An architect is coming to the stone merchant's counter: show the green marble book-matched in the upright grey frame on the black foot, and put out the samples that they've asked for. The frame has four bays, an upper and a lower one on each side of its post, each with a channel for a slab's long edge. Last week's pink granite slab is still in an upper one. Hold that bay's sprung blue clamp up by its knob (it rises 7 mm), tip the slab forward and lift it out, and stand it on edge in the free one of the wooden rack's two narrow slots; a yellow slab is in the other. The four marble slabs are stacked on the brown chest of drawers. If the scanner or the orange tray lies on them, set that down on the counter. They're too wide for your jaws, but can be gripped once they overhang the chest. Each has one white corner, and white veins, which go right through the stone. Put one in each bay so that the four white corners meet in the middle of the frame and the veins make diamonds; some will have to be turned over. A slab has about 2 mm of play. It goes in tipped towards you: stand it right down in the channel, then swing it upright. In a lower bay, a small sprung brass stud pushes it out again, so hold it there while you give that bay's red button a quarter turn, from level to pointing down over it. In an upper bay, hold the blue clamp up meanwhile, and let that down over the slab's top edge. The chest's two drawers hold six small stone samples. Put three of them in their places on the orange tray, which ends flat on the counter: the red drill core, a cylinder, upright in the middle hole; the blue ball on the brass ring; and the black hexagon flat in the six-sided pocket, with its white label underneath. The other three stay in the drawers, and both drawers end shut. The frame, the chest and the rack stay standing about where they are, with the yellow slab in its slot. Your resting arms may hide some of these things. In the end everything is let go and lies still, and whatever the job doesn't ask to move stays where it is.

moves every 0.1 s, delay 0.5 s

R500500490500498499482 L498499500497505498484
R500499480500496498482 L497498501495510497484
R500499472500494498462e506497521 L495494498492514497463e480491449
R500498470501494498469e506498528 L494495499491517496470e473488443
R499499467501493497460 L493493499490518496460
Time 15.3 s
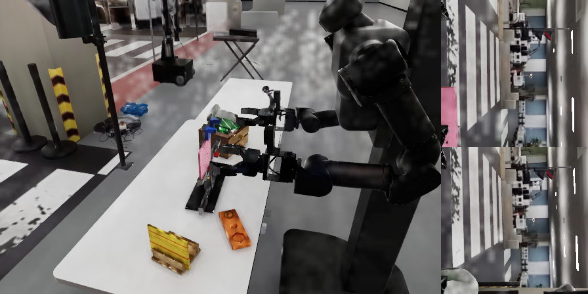C530 R514638567403501524524504597099e657614543 L489626458404500527527501596099e632613418

R499497466500493498470 L493493499490517495469
R500497462500492497479e500498521 L491491498489520495477
R500498456501491496491e498499528 L490491498488523495489
R499495445501488497500 L487491495485525494500
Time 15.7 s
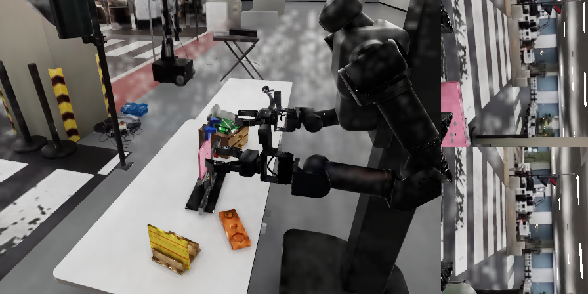C530 R514638560402503520520503598072e658614546 L488627459410508542543506590073e627611407

R499495440501487496500 L487492496484528492500
R500495440501487495500e490504510 L485489495484529493500
R500493441500488496500e486506511 L485492495484529492500
R499494444500489497500 L487494497485527492500
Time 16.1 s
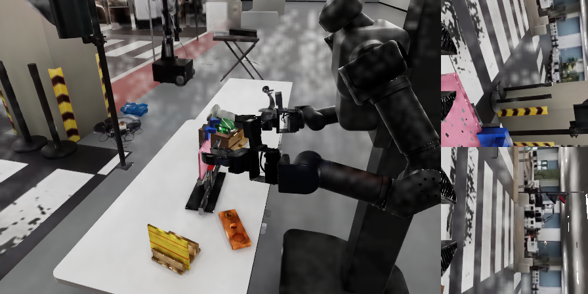C530 R514638546401508510510502599037e659613553 L486625460428524565568513572036e613604389

R499495448500489497500 L487494497486525493500
R499495458500491497500 L488494498488522494500
R499495466501493498500e484506505 L488493499490519495500
R500496475500495499500e484505509 L490494501492516496500
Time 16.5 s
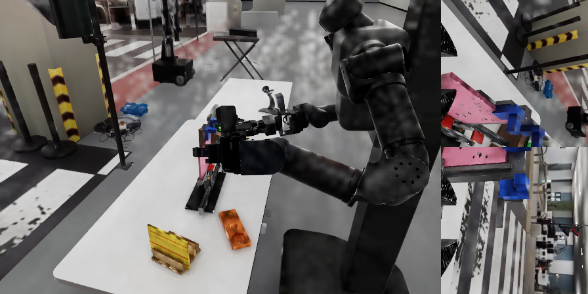C530 R514637523401515493493500600035e656614557 L483622459464546581593515533034e587592376

R500496481500496499500 L492495501494513496500
R500498490 L494496501496509497500
R499498496 L495497501497507498500
Re495501507 L498499500498504499500
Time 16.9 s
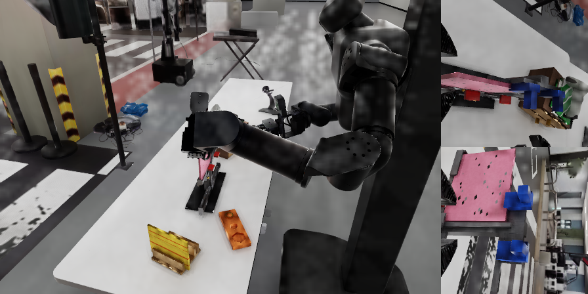C530 R514636505404520480480500598035e651617557 L480621458499564577600507496034e562583378

Re495501507
hold
hold
hold
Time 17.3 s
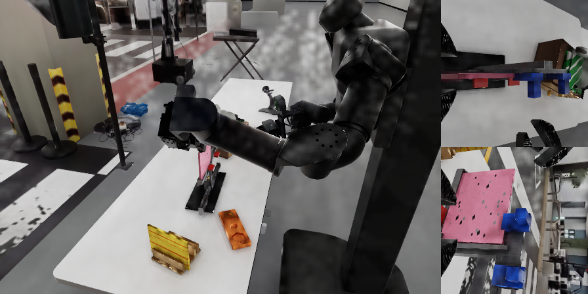C530 R514635499405521476476500597035e647618559 L478619458515570570598501478034e551582386

hold
hold
R496495497500504502500 L502506503
R492490494500508504500 L503511506500499500500
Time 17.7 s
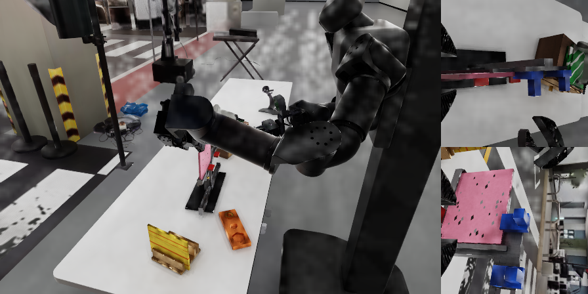C530 R513635498405521476476500597035e646618559 L477619458517571569597500476034e549582387

R486481486499514508500 L507520511500498499500
R481476483499519510500e473510465 L509525514500497499500
R481476478499518509500e465509465 L509525516
R481475478500517509500 L508522516e502506502
R478480483499514508500 L506519517500500499495e500505504
R476486488499510506500e436505503 L506518516499500500495
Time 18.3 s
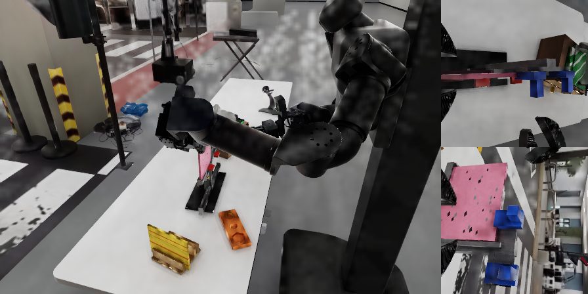C530 R511632498402517486485499599035e644619554 L478622459516571569597500477034e549583387

R471489497501505504500e443503513 L504514515500500500493
R470490499502500503500 L505513513500500499495
R477496503501500501493 L503510509500500500495
R483498504500500501493e476498510 L502508507
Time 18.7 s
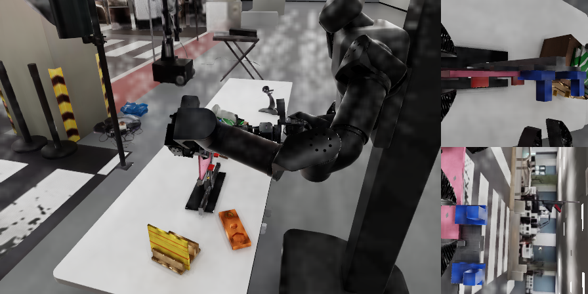C530 R503623492401505513513500599035e632622540 L480631465515571569598499480033e551586388

R490498503500500501467e483499509 L501504505500500500474
R496497501500500501470 L501502502500500499474
R500499499500500500481 L500501500500500500483
R500499499500500500486 L500501500500500500493
